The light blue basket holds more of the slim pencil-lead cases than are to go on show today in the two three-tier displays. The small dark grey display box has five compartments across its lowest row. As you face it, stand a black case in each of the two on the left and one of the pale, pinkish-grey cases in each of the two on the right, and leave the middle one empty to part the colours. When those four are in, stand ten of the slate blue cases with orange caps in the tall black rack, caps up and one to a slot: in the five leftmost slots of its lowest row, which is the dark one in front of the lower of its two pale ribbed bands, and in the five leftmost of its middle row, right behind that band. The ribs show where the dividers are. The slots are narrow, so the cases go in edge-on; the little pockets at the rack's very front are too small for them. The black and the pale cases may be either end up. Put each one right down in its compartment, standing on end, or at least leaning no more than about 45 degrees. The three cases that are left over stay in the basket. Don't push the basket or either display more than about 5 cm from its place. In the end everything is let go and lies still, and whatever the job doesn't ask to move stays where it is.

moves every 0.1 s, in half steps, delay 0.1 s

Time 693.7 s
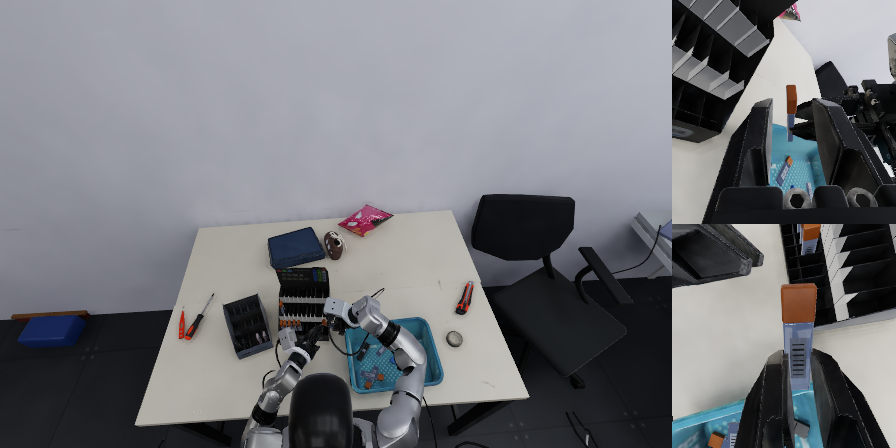C548 R486736352441581504515506599015e540708320 L479728348543522588557418493025e437745279

R495488503 L505500495
R496492501 L503502497
R496490501
R496492501
R498494502
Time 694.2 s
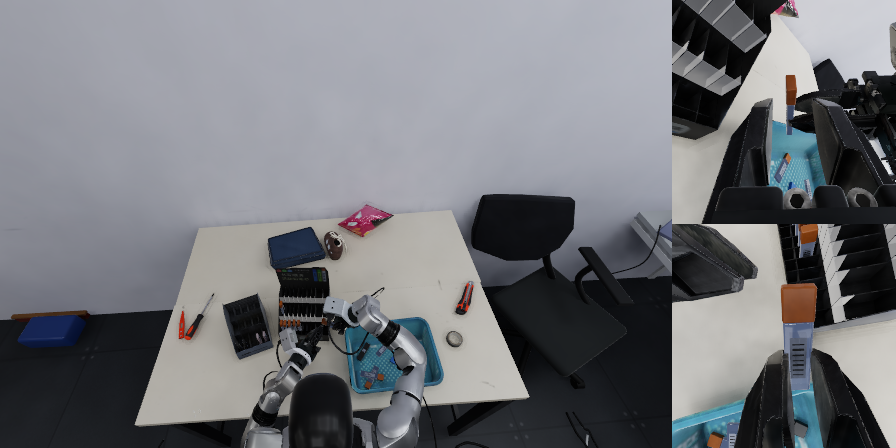C548 R486735353441581505515505599015e540707320 L480728348544522587556418493025e437746279

R498496502
hold
hold
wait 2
L509500516
L516502532
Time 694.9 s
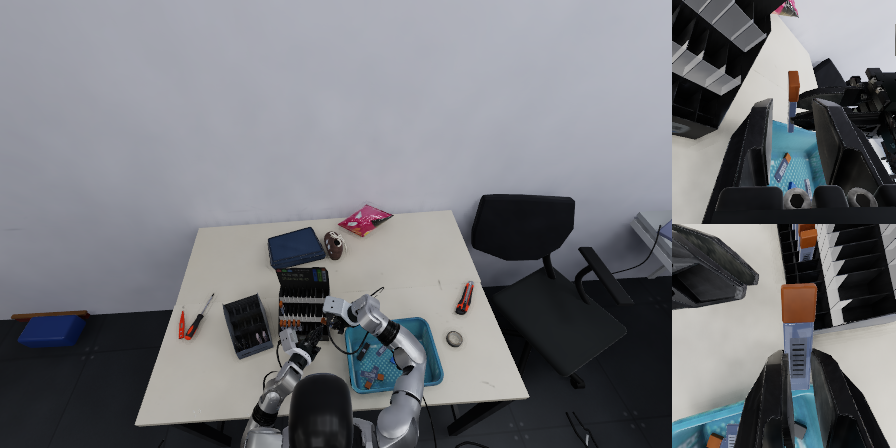C548 R486735353441580505515505599015e540707320 L480728348544522587556418493025e437745280

L518506541
L512512537
L507508524
L501504513
L499500504500498500474
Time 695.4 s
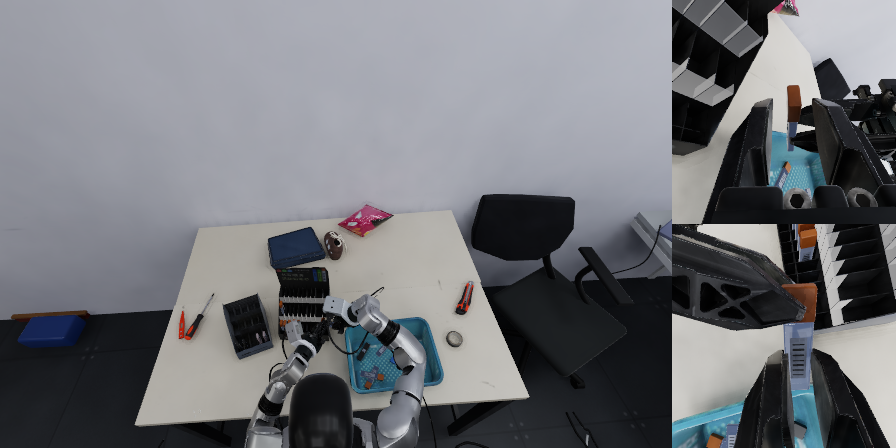C548 R486735353441580505515505599015e540707320 L483730354544523587557418493025e440745284

L499498504502498500474
L499498504502498500488
L497500503500498502495
R502500498500500500514 L497500503500500500495
R502500498500500500514 L498500502500500500495
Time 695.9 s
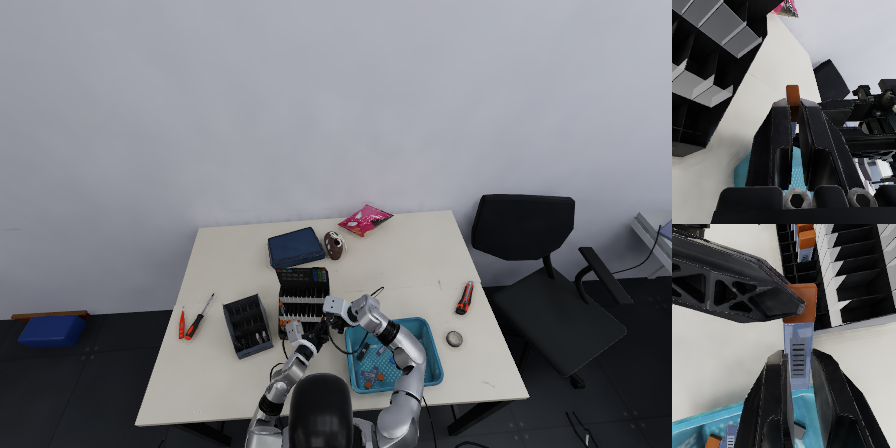C548 R486734353441580506515504599021e541707320 L483730354544523587557418493005e440745284

R509490496502500500511
R517482496504498499500
R526476491526492493500 L489496504504500511495
R530474486548484486500 L478494507508500520495
R525482481574476479500 L448492515512498548495
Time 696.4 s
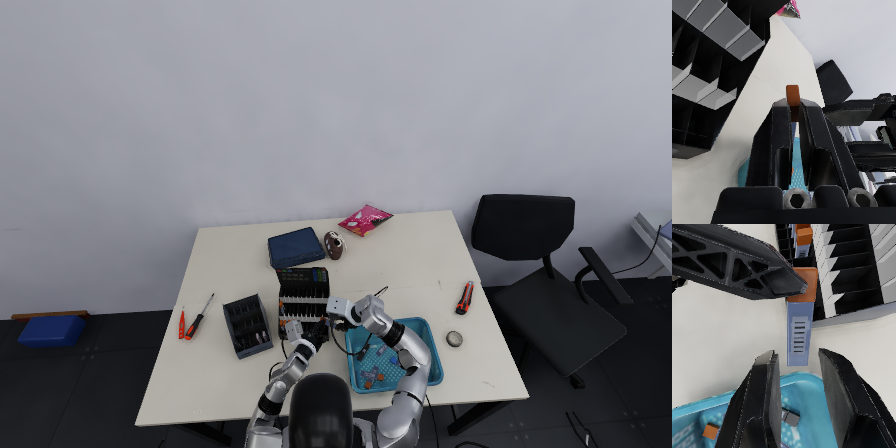C548 R490731351443581513510492599027e545706318 L481729355542523588561421491005e437743285

R520492482587472476500 L426492521518498569495
R517496479596464474500 L409488523517494583495
R515494479600456473500 L407488525513490583495
R511496476596448472500 L404488528508484577495
R508496473592444473500 L401492532503480572495
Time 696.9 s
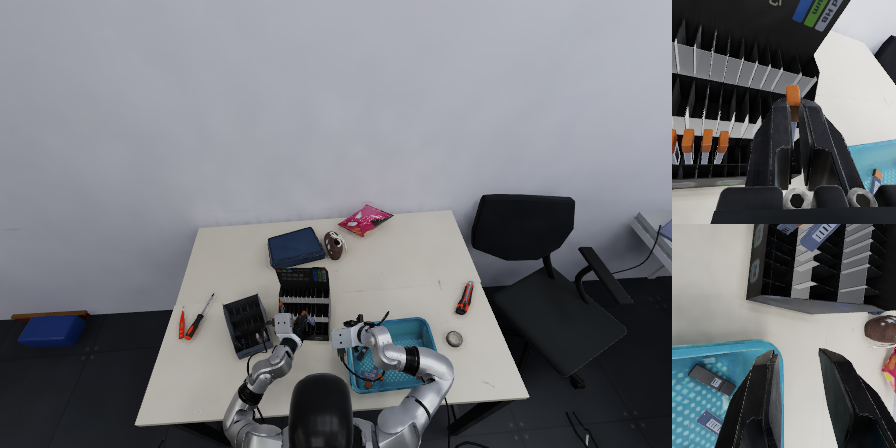C548 R497731347450568554475429566027e559705306 L462728360520534592596474489005e425732291

R504502472586436472500 L419498542500480555495
R502506470583430469500 L440502548499484541495
R501514467575426465500 L465508558497488522495
R505522468567426463500 L476508564499492512495
R507530469558426461500 L485508552499494506495
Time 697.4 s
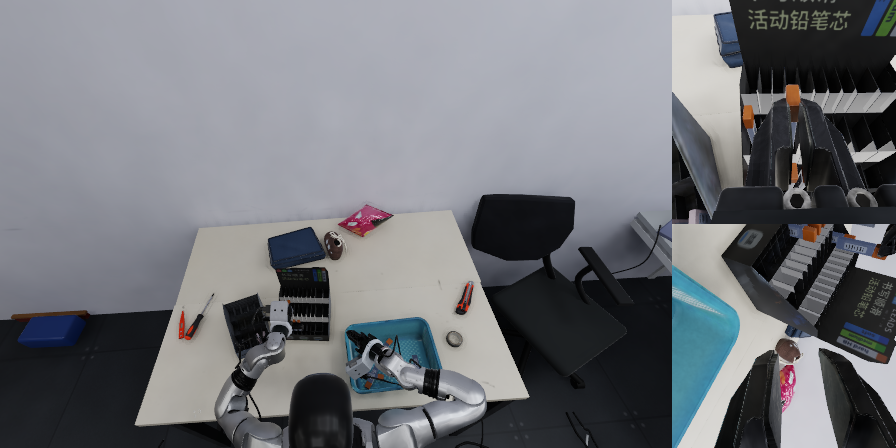C548 R499732342436548561442419503027e568699293 L454728370506537593600496495005e423726296

R515536468551426456500 L488506538499494504495
R519540467544422448500 L489498520
R526544467539420441500 L492494510
R530546468530422437500 L493492505
R535550469523426433500 L493490505
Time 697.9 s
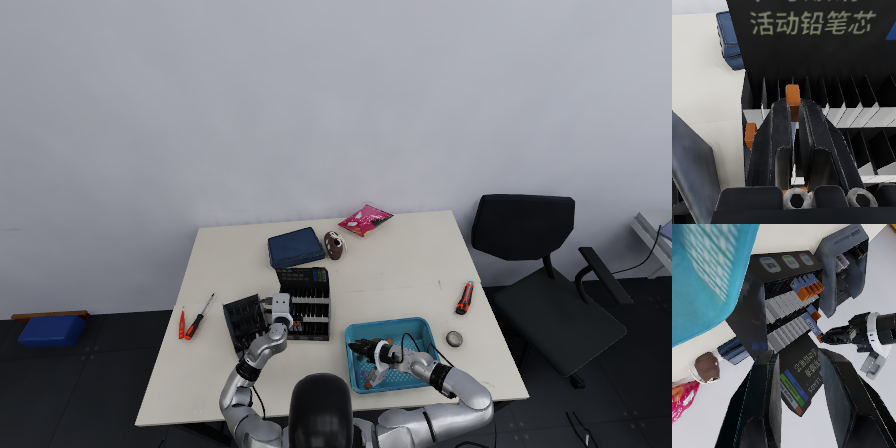C548 R502737335424555536437453439027e568694292 L453730374504539592600498497005e425725299

R540554468514430425500 L493490505
R544560467510432418500 L493490505
R549566464503440413500 L493490505
R555570463499450410500 L495492503
R560572460494460407500e446518578 L498494502
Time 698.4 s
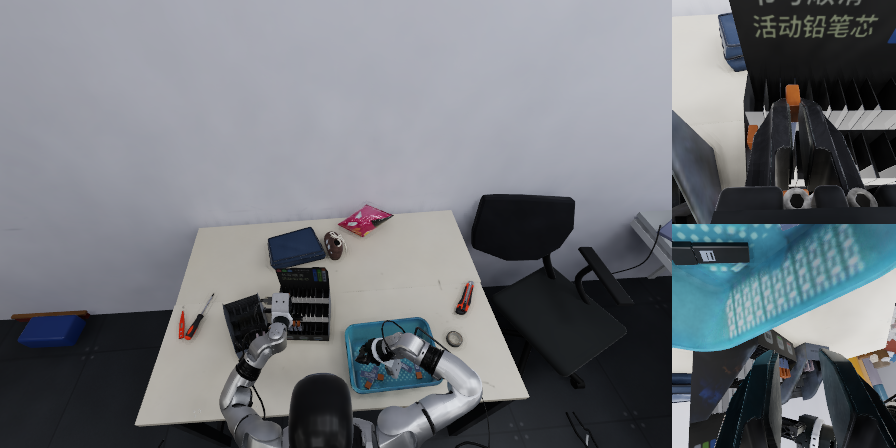C548 R509747329453588510463491407027e563695302 L453729375503538593600498497005e425725299

R560572458491464402500e426520586 L498496502
R552556468490476422500
R547538471490486443500
R536524483493498468500
R519512486493500484500
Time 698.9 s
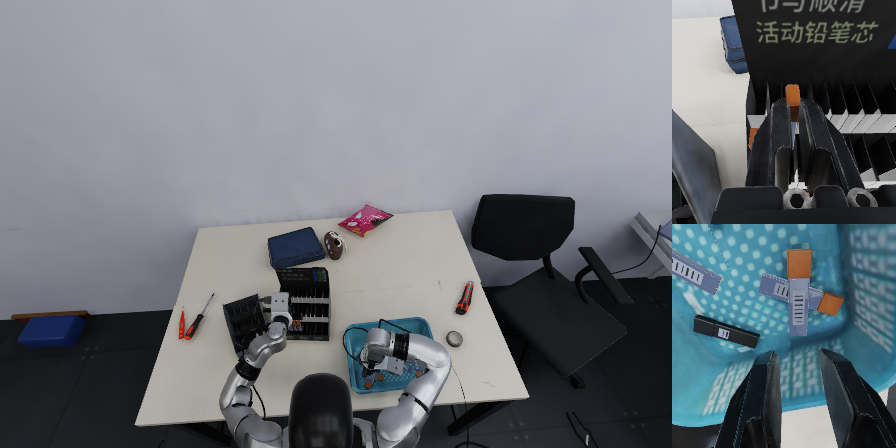C548 R517755324500600504482504402027e552697315 L453729375503537593600498498005e425725299

R512508492495504495500
R508506493497502497500
R507506495
R505506495
R505504495e500492500
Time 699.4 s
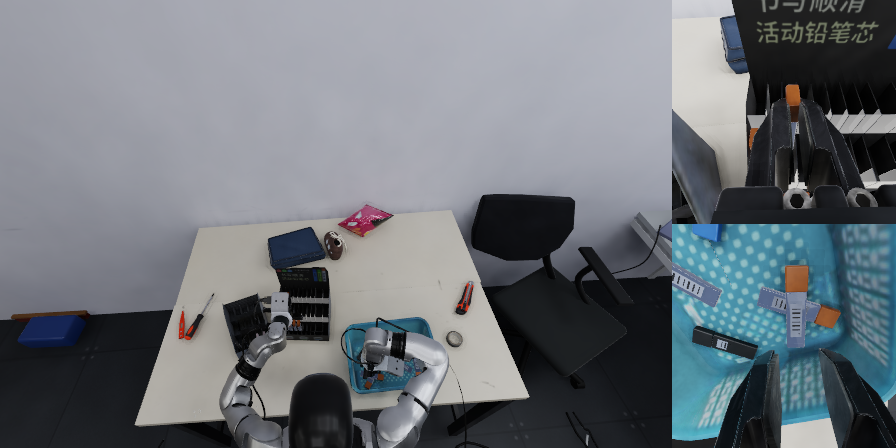C548 R518756324502600503482504402027e551697316 L452729375503537593600498498005e425725299

R503502497
hold
hold
hold
hold
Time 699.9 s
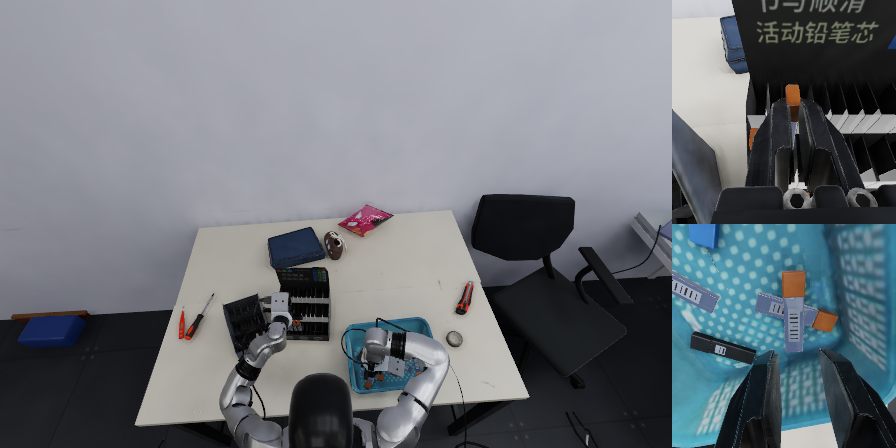C548 R519756323503600502481503402027e551697315 L452729375503537593600498498005e425725299

R500518500 L500506500
R500534500 L500510500500502498495
R501546504 L502518500
R501548506 L500526498
R502540509e495502503 L500528498
R502532509e493492505 L504530499
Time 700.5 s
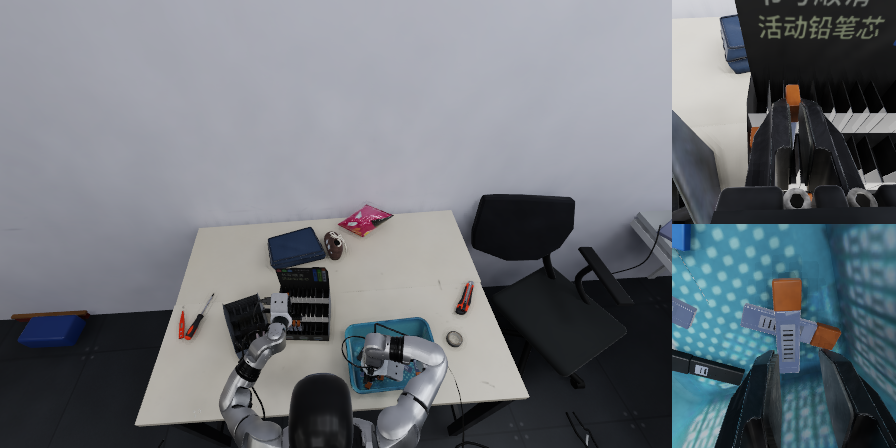C548 R519765322502600501481501402027e550700316 L452731375503536593600497497005e424726298

R503520505 L504522499
R504512501 L505516497
R502502502 L505510497
R501500504 L505510497
R501500504 L505508497
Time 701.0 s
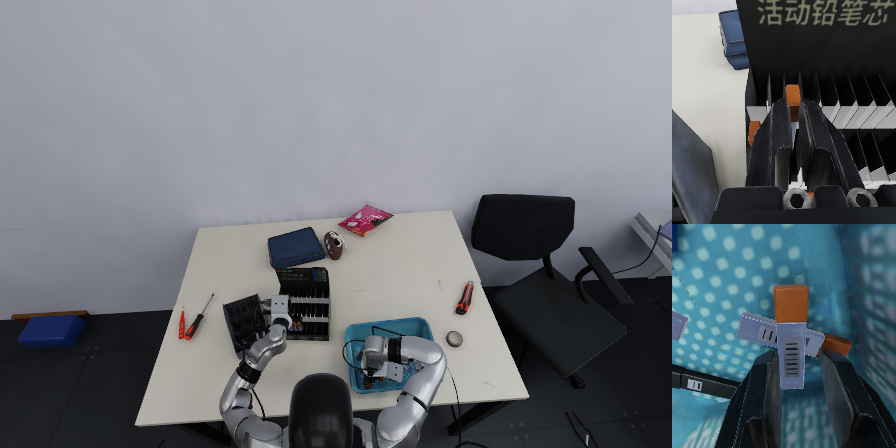C548 R519767323502600501481501402027e550700316 L452733375503536593600497498005e425727298

R501500504 L505508497
L505506497
L502504498
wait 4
L502514500
L500528500
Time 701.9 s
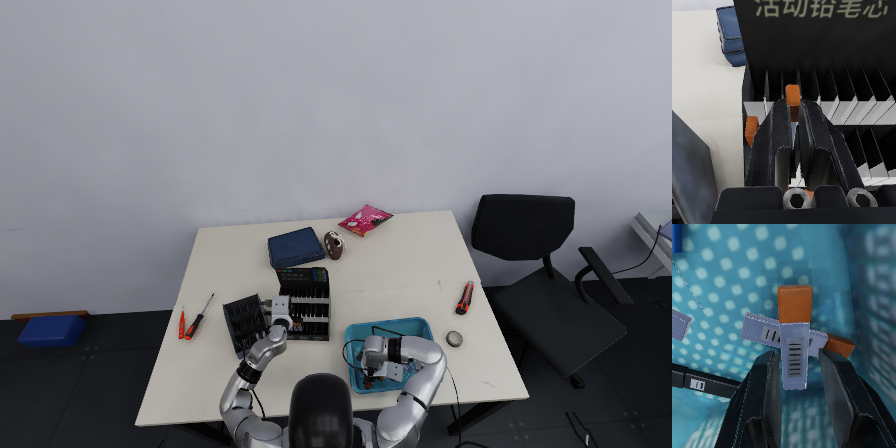C548 R519767323503600502481502402027e550700316 L453735375504537593600496497005e425728297

R500500500498500500473 L500536500
R500500500498500500473 L496538501
R500500500500500500486 L498524502502500502514
R500500498500500500486e498486502 L497512503502498502510
R500500498500500500486e498486502 L498504502500498502507
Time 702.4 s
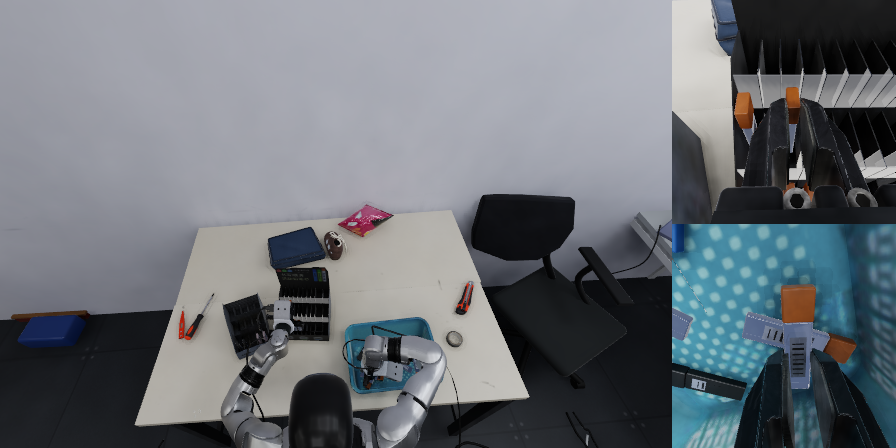C548 R519767324503600503481503402015e550699316 L453741375504537593600497497015e425730295

R501502496 L498504502
R501492494 L496502501
R500478498
R498454500497500503490
R496438501496502507490
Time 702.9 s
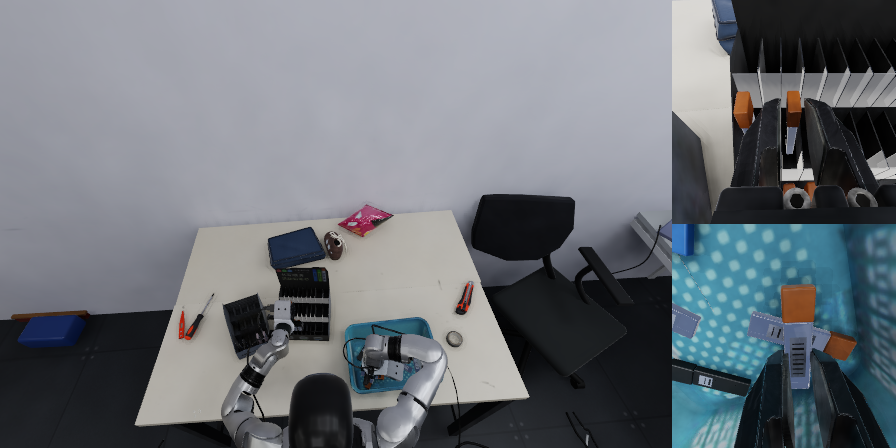C548 R519762324502600502480502402015e552695314 L452741375504537593600497497015e425730295

R484436509488514528490
R472440514480524547490
R460448532477540567490
R452450543475550576490
R451456547473562578490
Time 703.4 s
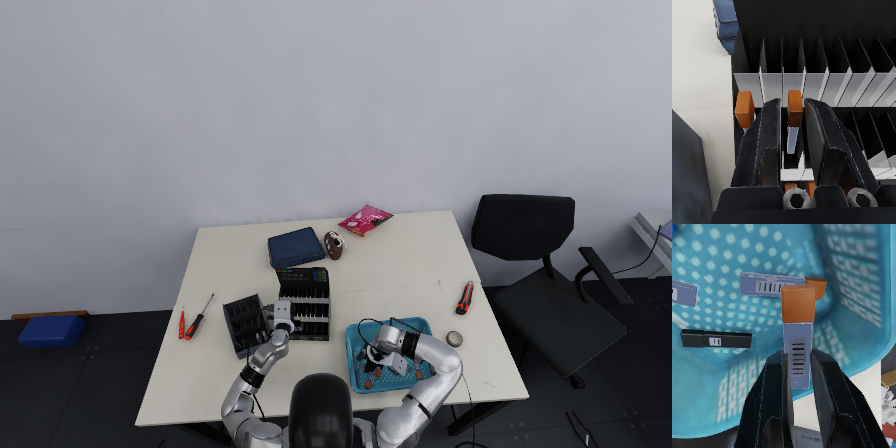C548 R514753326468594489461476411015e557692309 L452741375503537593600497497015e425730295

R451454549474568574490
R452458543473572568490
R456460542472576562490
R460462541468582554490
R462462543460588551490
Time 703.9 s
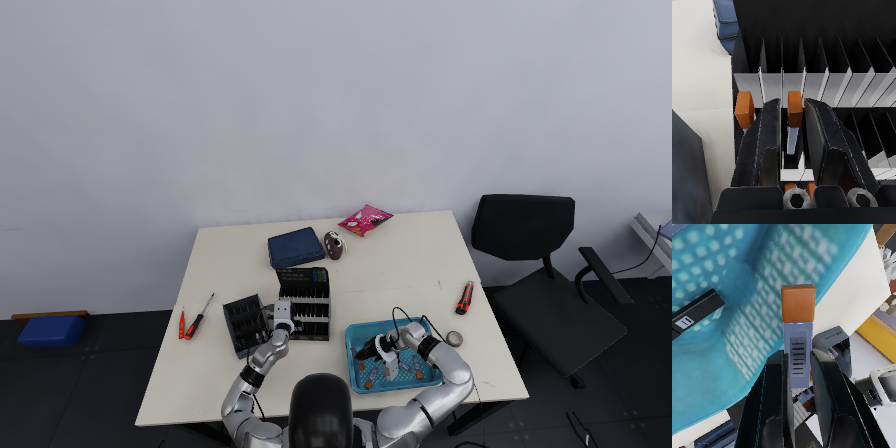C548 R504747332426567501442436450015e563696303 L452741375503537593600497497015e425730295

R462464543453592545490 L501496496
R462466541448592540490 L500492492
R469470538444588531490 L502478480
R474476533439584526490 L501468469503502497500
R477482532432580520490 L514464454499506484511
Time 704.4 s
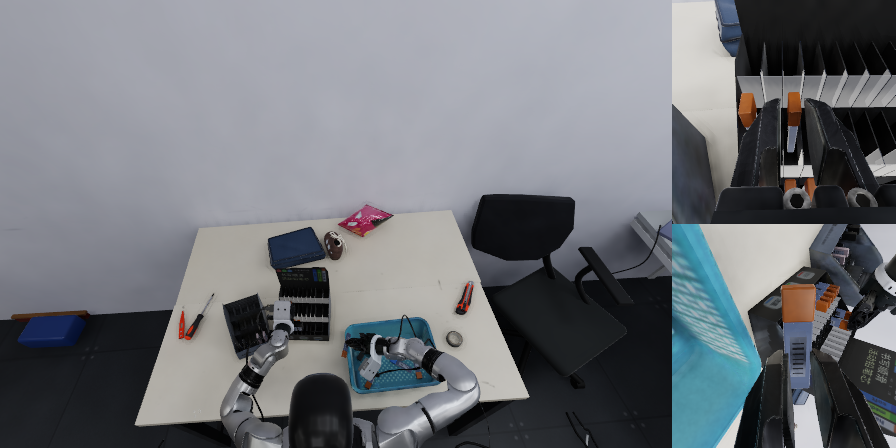C548 R496741341421553531449415516015e564698301 L452738372503537593600498497015e425730294

R477484530425580516490 L528464445498508471511
R478486528417576513490 L552468442497512450506
R480488524412572510490 L564476442493514437500
R483492523405564504490e450508559 L579480439492512423500
R485492521401560503490e439504563 L585478437492512414500
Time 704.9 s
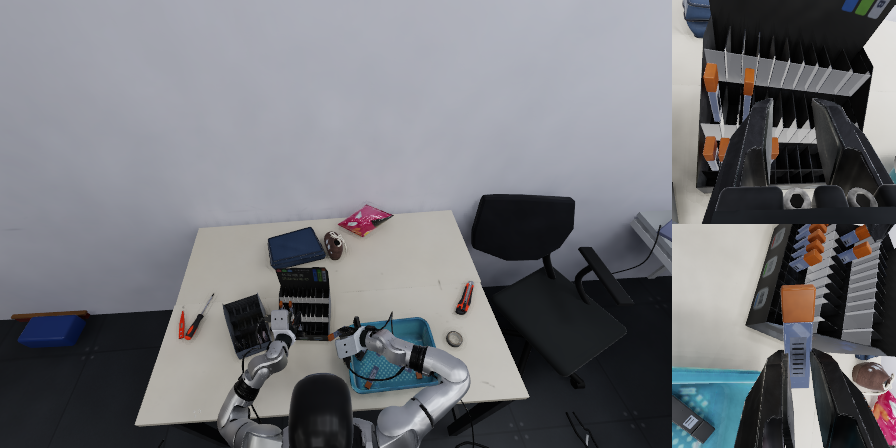C548 R488737347434567533482443580015e558698308 L463733360523536590592463491025e425734288

R491488525405552502490 L586480435490508414500
R491484523410546501490 L579478437489506418500
R494488517428534501490 L562484450493502439500
R497490514447526501490 L547490461495502456500
R504494509471516500490 L527496477496502479500
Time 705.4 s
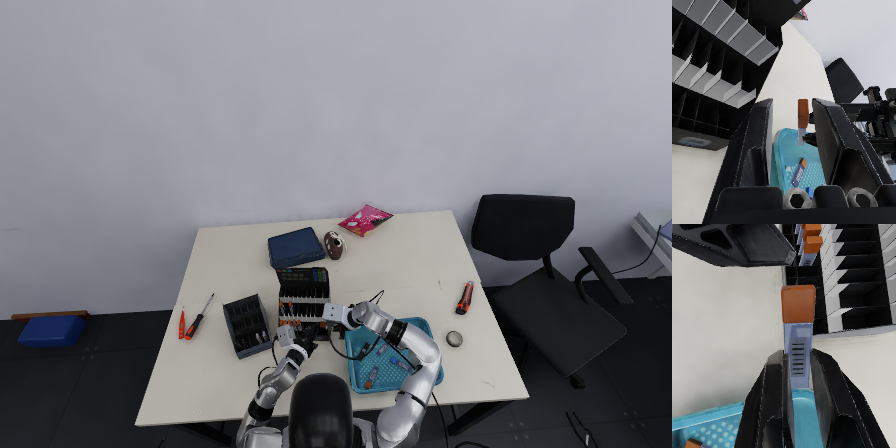C548 R486735352440580508511499599015e546698318 L478728349542524588560420493025e434744281

R502496502488508499490 L515500487498502489500
R502494500 L510502492
R498492500 L510502492
R500492502 L508504492
R500492502 L508504493
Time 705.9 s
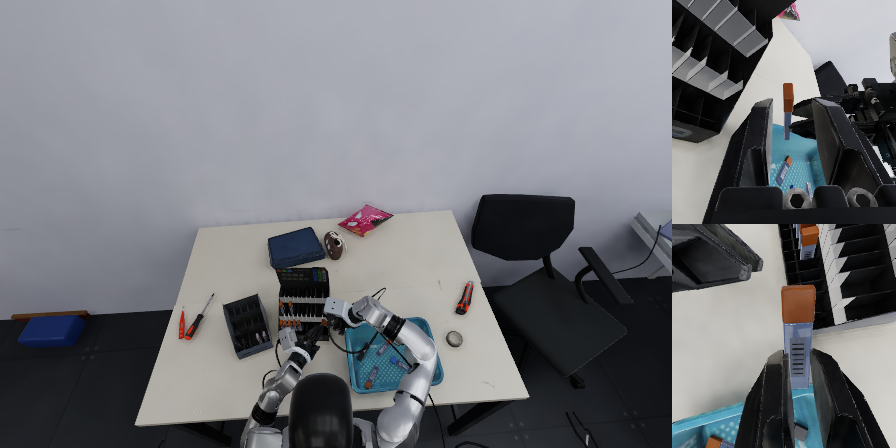C548 R486736352440580505515505599015e544697319 L479728348543522588557418493025e437745279

R498492502 L505504495
R500496500 L505500497
hold
hold
hold
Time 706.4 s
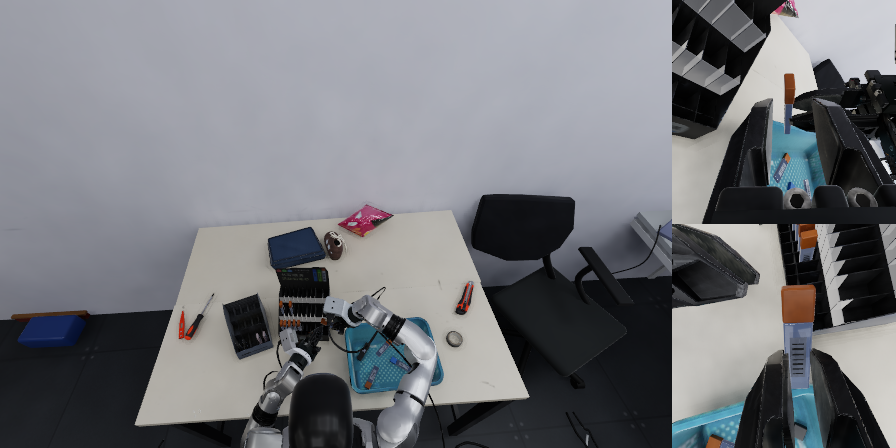C548 R486735353440580506515504599015e544696319 L480728348544522587556417493025e437745280

hold
L507506516
L516510530
L516514538
L515514536
L507510524
L503504513
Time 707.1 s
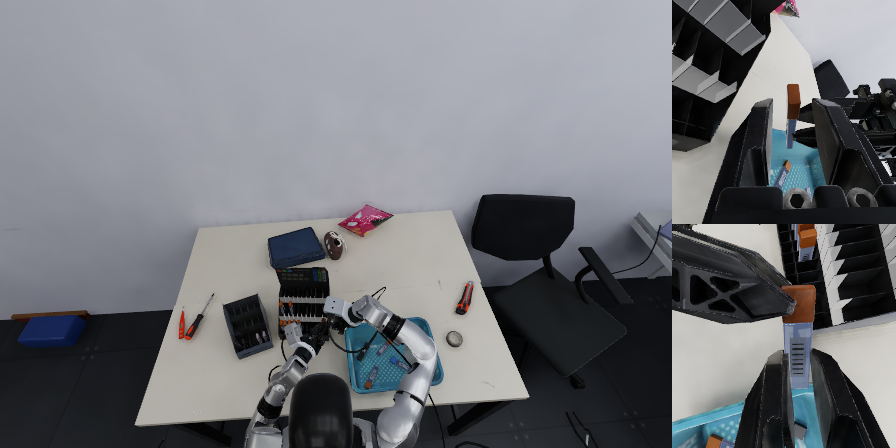C548 R486735353440580506515504599015e544696319 L483730354544523587556417494025e439745283

L501500504500500502475
L502498502502500500475
L502498502502500500488
L499500504500498502495
R500498500500500500514
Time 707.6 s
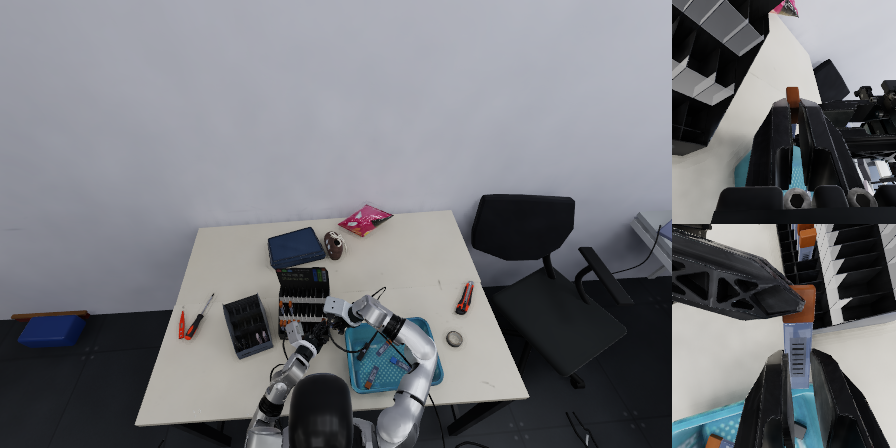C548 R486735353440580506515504599015e545696319 L483730354544522587556417493005e440745283

R500498500500500500514
R511492498502498498511
R523484497504496499500
R553496493517482489500 L491496502504502509495
R570514489529470480500 L485496505506502520495
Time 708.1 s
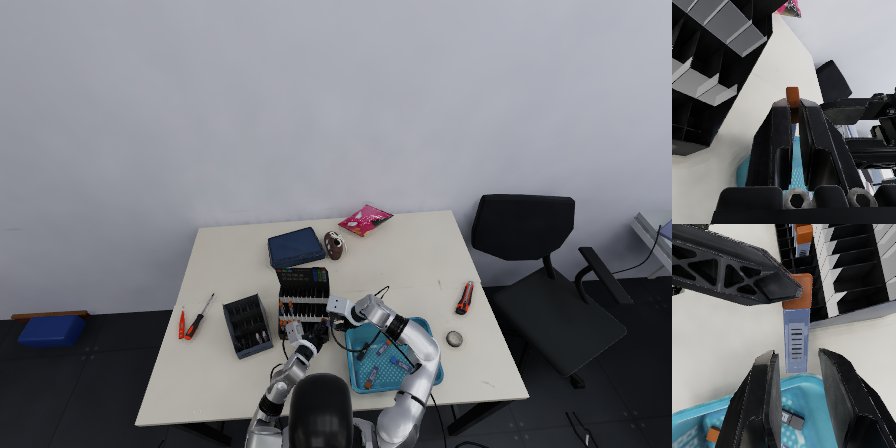C548 R491733352441581507513501599027e548695317 L483730354543523587557418494005e438744285

R591548485539448463500 L460492514512502548495
R599574478541432452500 L444488521516500569495
R603586477531420443500 L429488524515496581495
R603586477520418437500 L427490523511490582495
R598580480504422435500 L425490527508486577495
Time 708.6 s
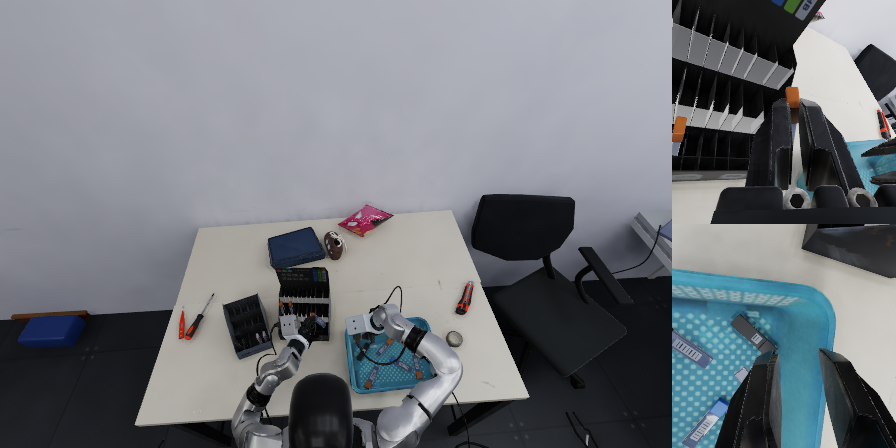C548 R511746347467594506463481591027e557694310 L471728358529531590589456487005e430736291

R602576483495432438500 L426492531504482575495
R583562485493450449500 L440500540502482558495
R564548487492462461500 L453504547499484543495
R539528492493480478500 L469508557499488524495
R520516494494490489500 L480508565499492514495
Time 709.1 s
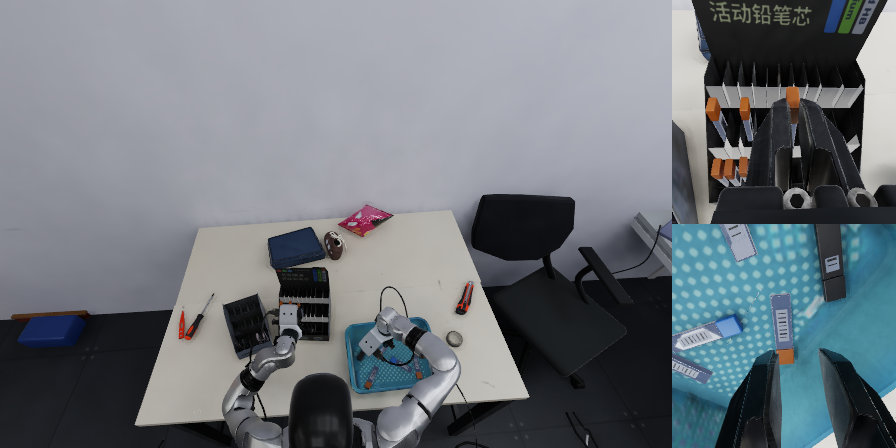C548 R527757345499600498429501571027e556696311 L461728367507536593600494495005e426728298

R510510494 L487506552499494506495
R505508495 L490504539
R503508495 L489498520
R503508495 L492494510
R503506497 L493490505
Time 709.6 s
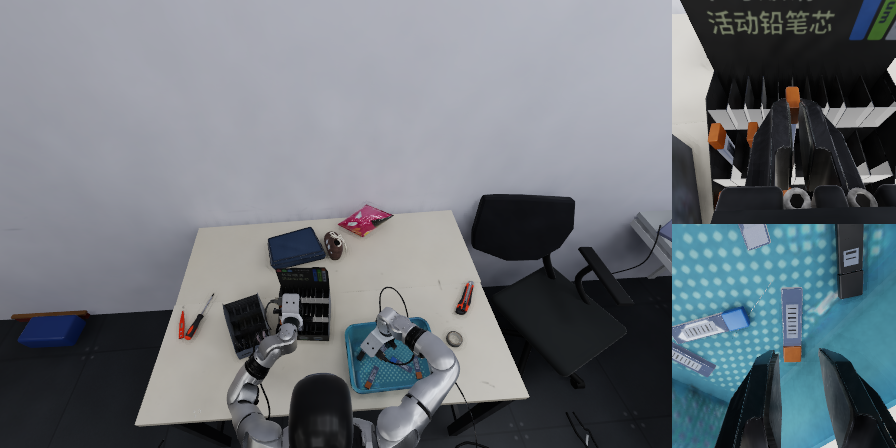C548 R528758344501600496429503570027e556696311 L461730374505539592600497496005e428726302

R502502498 L493490505
L493490505
L493490505
L493490505
L495492503
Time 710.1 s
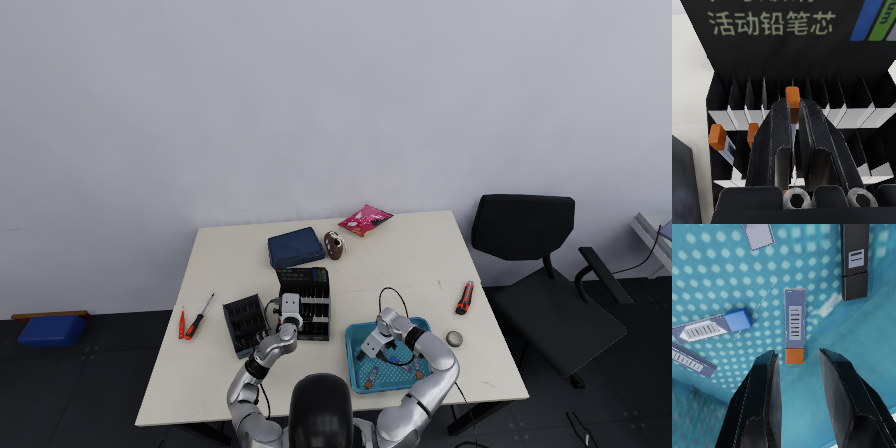C548 R528758344501600496429504570027e556696311 L460730374504538592600497496005e428726302

L496494501
hold
hold
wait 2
R500518500 L502504500
R500536502500502500500 L502508500502500502495
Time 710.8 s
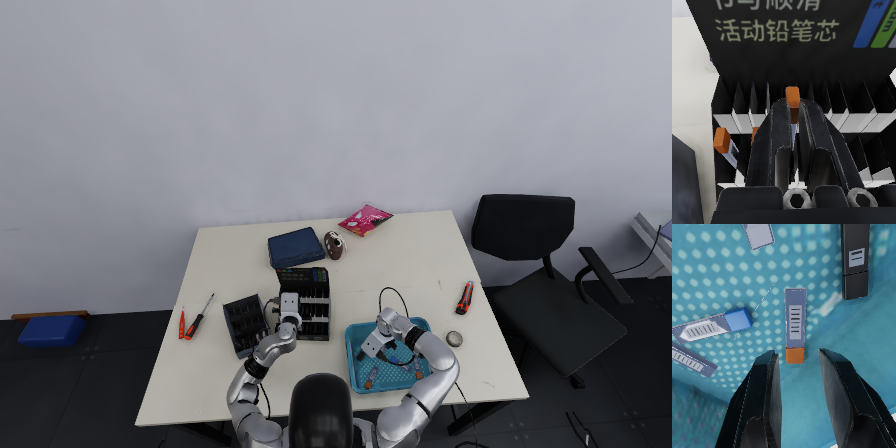C548 R529759344501600496429504570027e555697312 L460729375504537593600497497005e428726302

R498548502 L502514500
R499546504 L502524498
R501538504 L505530497
R501530504 L505530497
R501516504 L504524499
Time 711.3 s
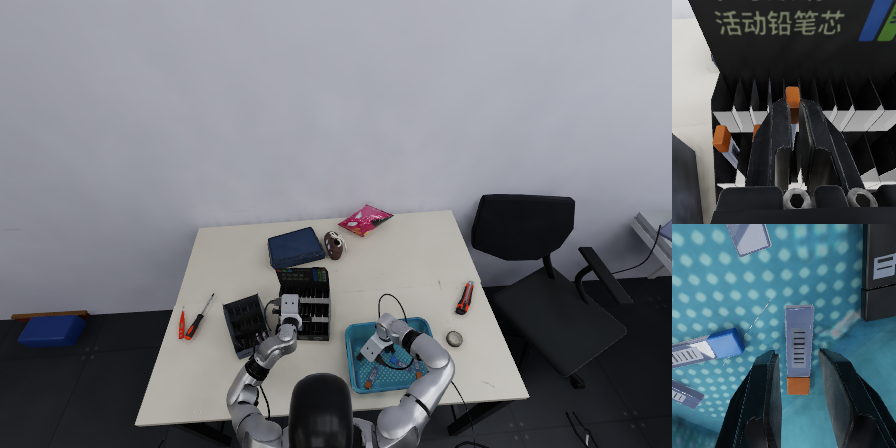C548 R528768344501600495429504571027e554701313 L460732375503536593600498498005e428727301

R500508502 L502516498
L502512498
L505510497
L505510497
L503510497
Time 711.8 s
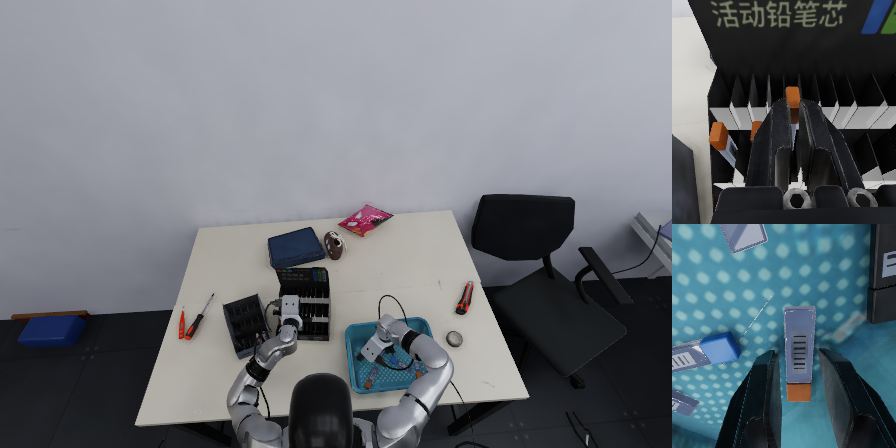C548 R529769344501600496429504571027e554702313 L460733375503536593600498497005e428728301

L502508498
L500506498
L500502500
hold
hold
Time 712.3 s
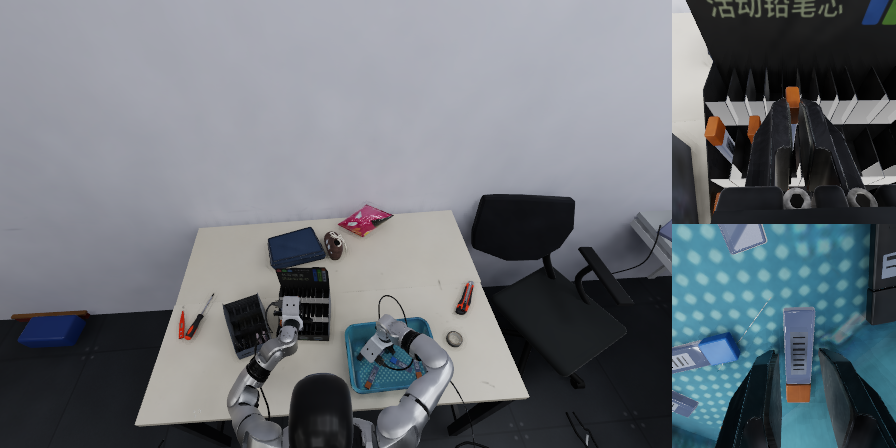C548 R529769344501600496429504571027e554702313 L460734375503537593600498497005e429728300

hold
R500498500 L500514500
L500526500
R500498500502500500473 L500536500
R500498502502502500473 L500538500
R500498500500500500486 L500526502500500500514
R500498500500500500486 L500512502500500500510
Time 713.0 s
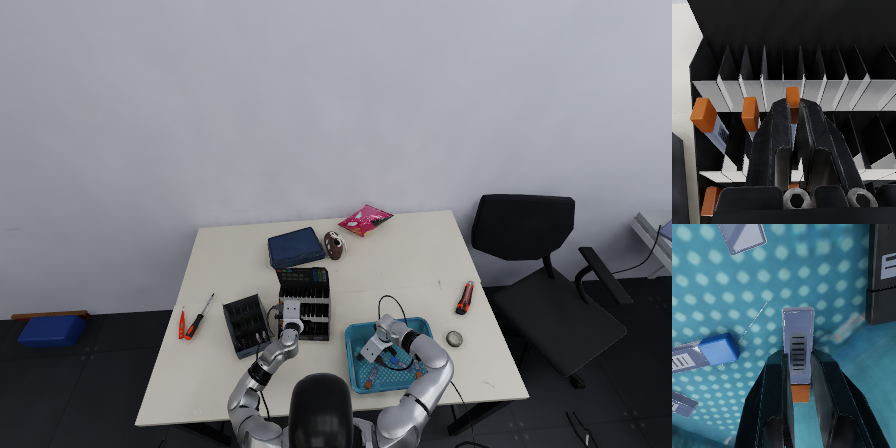C548 R529769344501600496429504571015e554702313 L460741374503537593600498498007e429730298

R500498500500500502486 L502502500500500500507
hold
R500490502 L501496494
R500482502 L500490492
R491458502502496500490 L501476476500502498500
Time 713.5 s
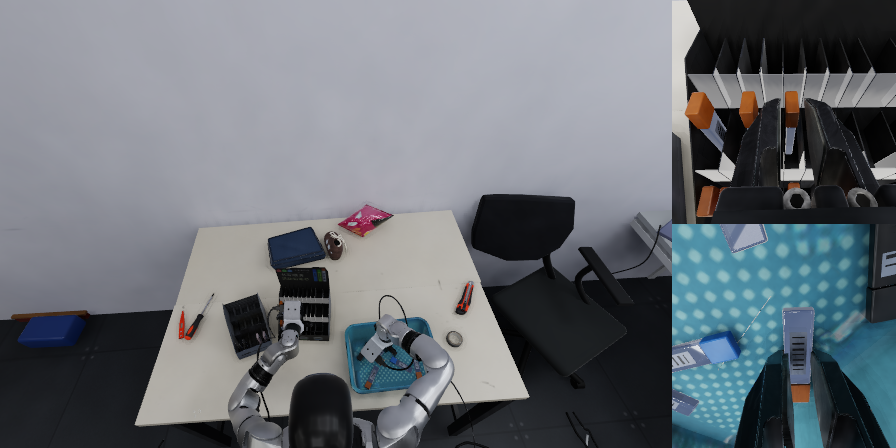C548 R529768345502600497430504571015e554700313 L460740374503537593600498497015e428730298

R480438500504490501490 L500464463498504498500
R451430500515470499490 L509460451488524491511
R429434499521454498490 L518462445477542483511
R403438502533432497490 L526474444466562468506
R391442503542420495490 L537480445461574455500
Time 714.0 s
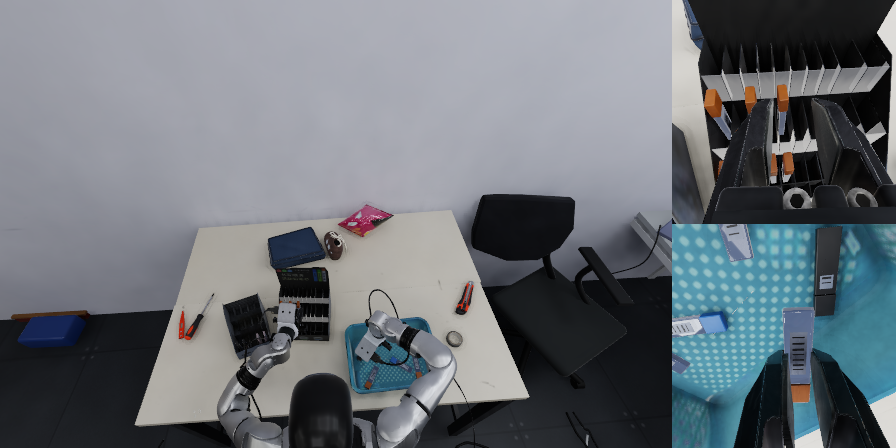C548 R518754345502600509414497551015e553695314 L462733365525545586597489478025e422726295

R389446504548414494490 L535482450459574442500
R390450505550414495490 L533480452461570434500
R396452506553416493490 L530478455467566427500
R394454506557416494490e463500521 L521478458471560424500
R396454506559418494490e463504519 L511486468478544440500
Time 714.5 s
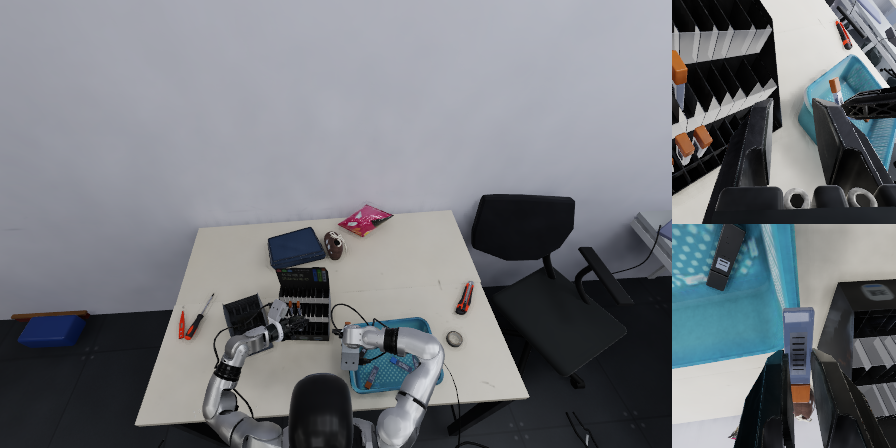C548 R495744346489590542401495487015e545691318 L470729354583535544556439444025e417719294

R394450508562418497490 L509490475484532453500
R419460507549438498490 L505492487493516476500
R443470506537456498490 L501494496497506487500
R473486502519478498490 L500492500
R487492501508490500490 L500494502
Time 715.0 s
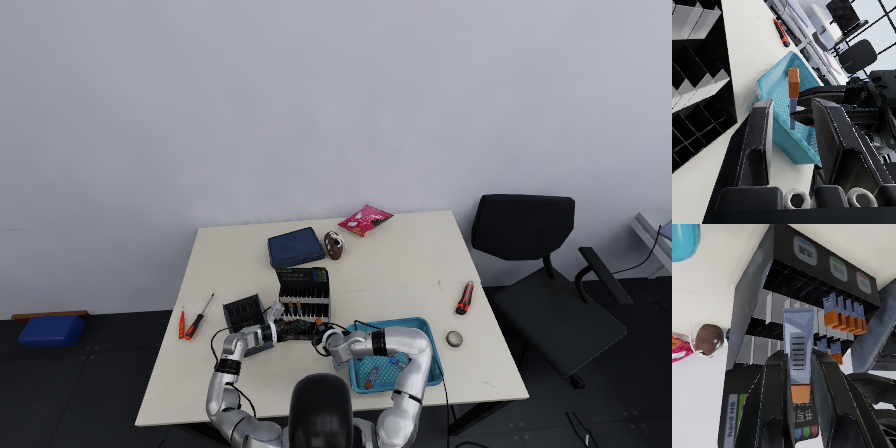C548 R480737348469574560416507447015e540691321 L471729351593520531535426443025e419720296

R496496501 L500492500
R496498501 L500492500
R498498502 L500492500
L500494500
L498494500
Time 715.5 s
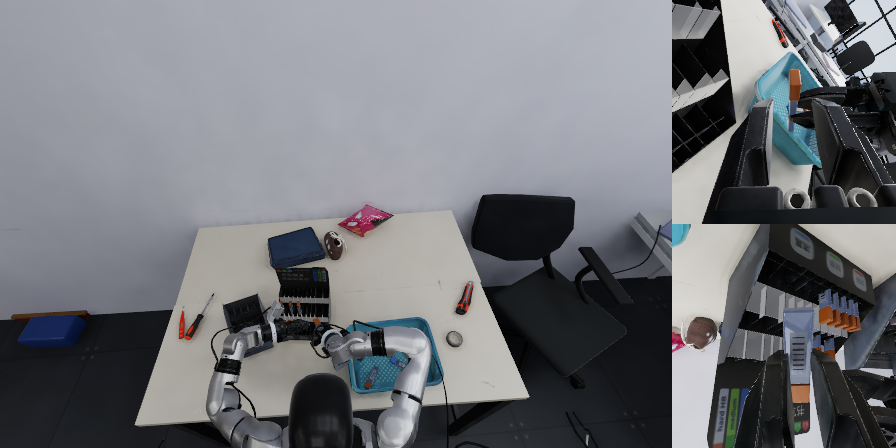C548 R479737348468573560416507446015e539691321 L471728350593519530534425443025e419720296

L498496500
hold
hold
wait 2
L519504506
L537506510
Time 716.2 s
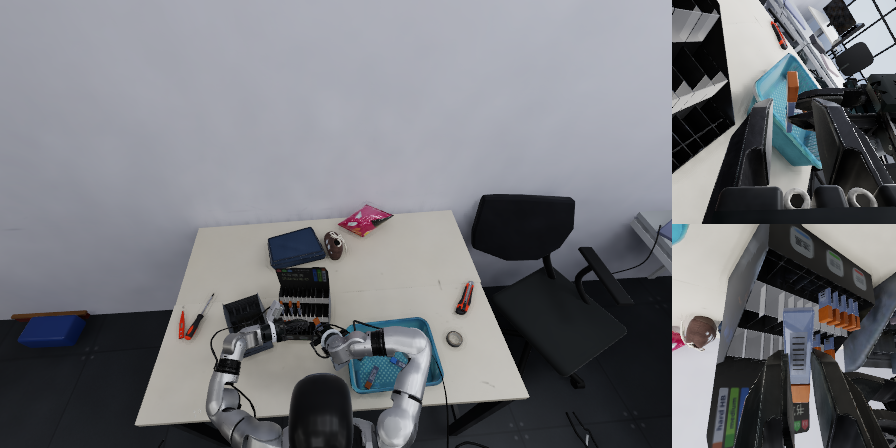C548 R479737348468573560416507446015e539691321 L471728351593519531534425443025e419720296

L544508514
L539512510
L525508507
L511506505
L503504503500500502475
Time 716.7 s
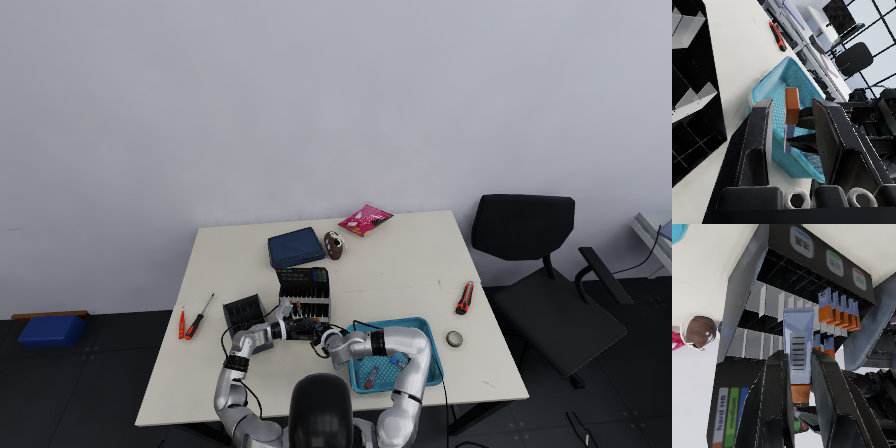C548 R479737348468573560416507446015e539691321 L477729353593519531534425443025e422722299

L504504501500500502475
L504504501500500500488
L504504501500500500495
R500498498500500500514 L504504501500500500496
R500498498500500500514 L504504501
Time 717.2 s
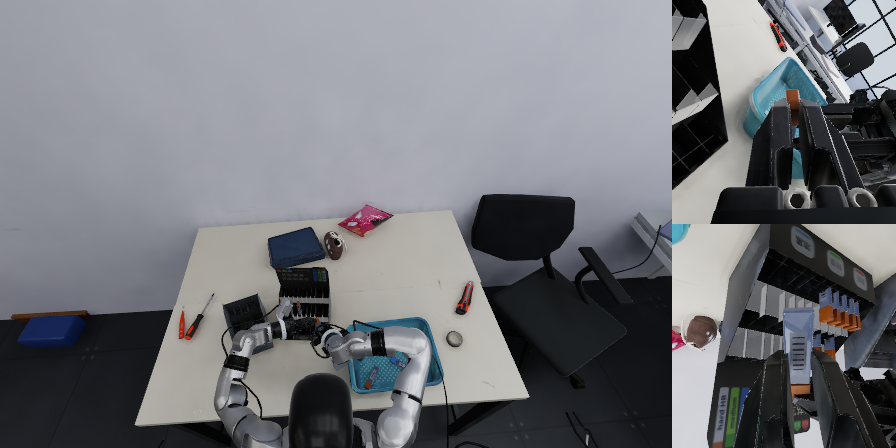C548 R479737349468573560416508446016e540691321 L478729353593519531534426443005e422722299

R506492489498502500511 L502504498
R514486483496504499500
R533492470485516503500 L491500502502494509496
R547502461474526505500 L483500504504490517496
R567530453458546507500 L459494511512474537496
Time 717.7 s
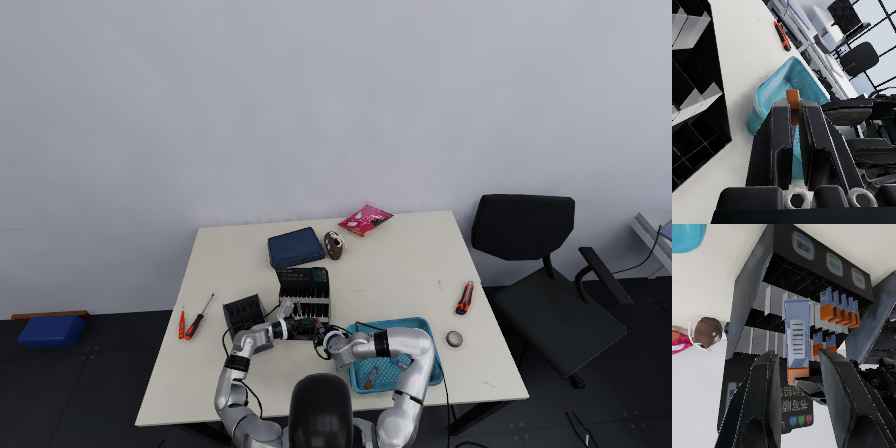C548 R485735344472577557411502455027e544691318 L476730354590526536543430443005e421721297

R581552448443560506500 L439492515519460553496
R590564446438572505500 L427488517526448561496
R592564446436576502500 L428486519530444560496
R592568444436578501500 L422482522535434557496
R592568444437578497500 L417478525541426554496
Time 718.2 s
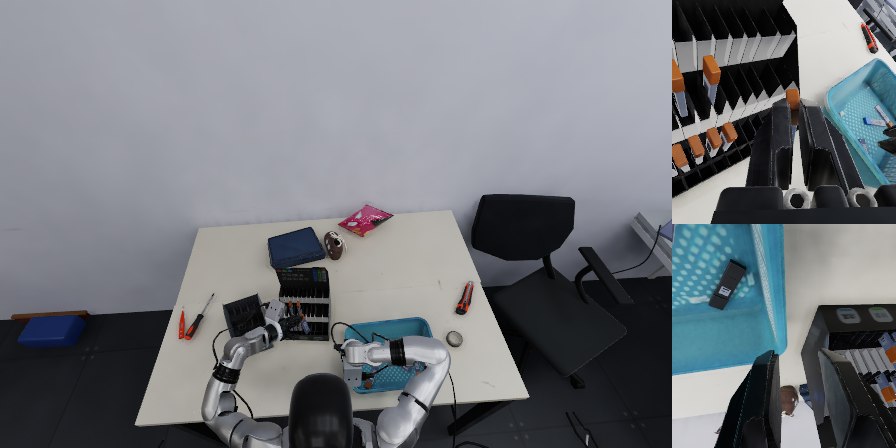C548 R502747334491595531401490504027e552694314 L462730358555548569584465458005e417720293

R586564445444570496500 L420478528539428545496
R581558448450562493500 L427478533537434539496
R564546461462546494500 L449488544525450526496
R546536467470534496500 L467502550517466518496e531522529
R525520479482518496500 L480504545510480510496
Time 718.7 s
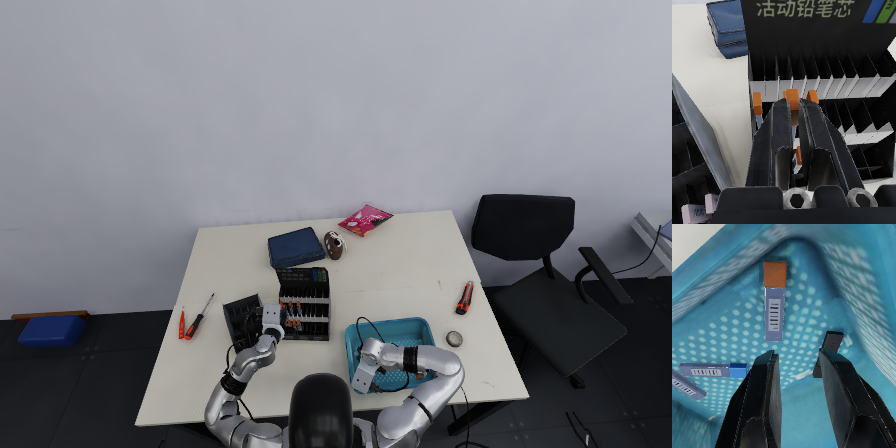C548 R517757325501600502411500545027e559697309 L451728367510538592599494492005e418724292

R514512485488510497500 L482510535504488509496
R506506489492504498500 L488504518501494506496
R506506489494502499500 L494502509
R506506491494500499500 L497500503
R506506491
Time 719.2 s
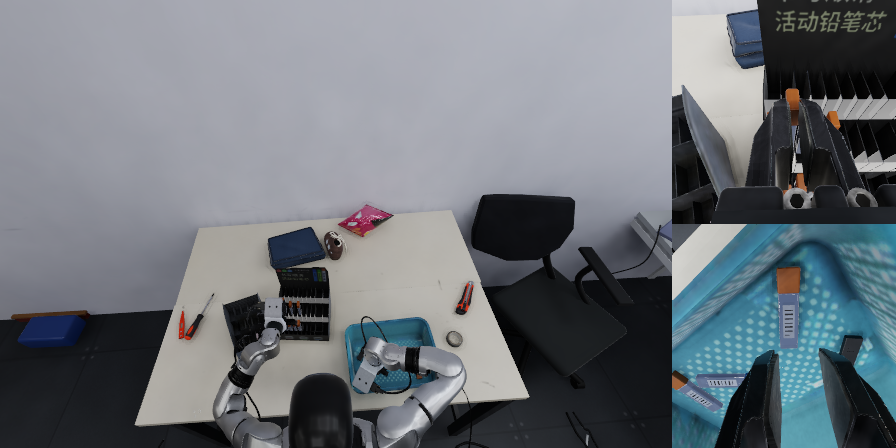C548 R518758324501600499413501549027e559698308 L449729371504537593600497497005e421725295

R504506491
R501504494
R503502497
hold
hold
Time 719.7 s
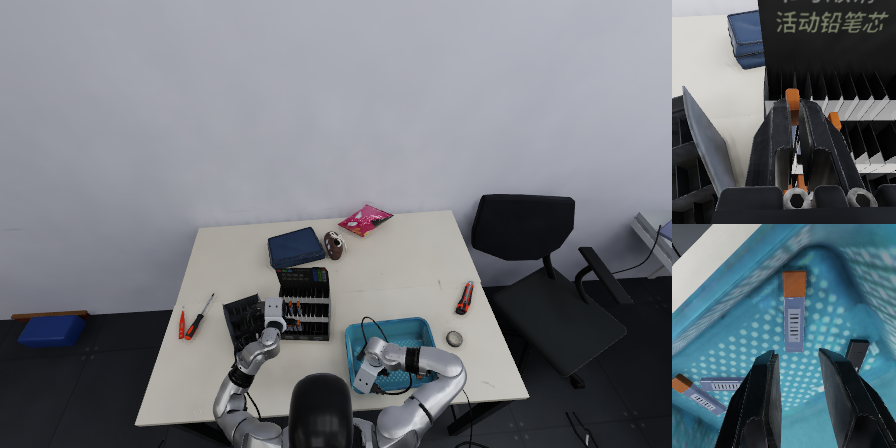C548 R519758323501600497413503549027e559698308 L449729371503537593600498497005e421725295

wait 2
R498518500 L500506500
R498536500500502500500 L500510502
R498546502 L500516502
R501546506 L498522500
R501538506 L500526500
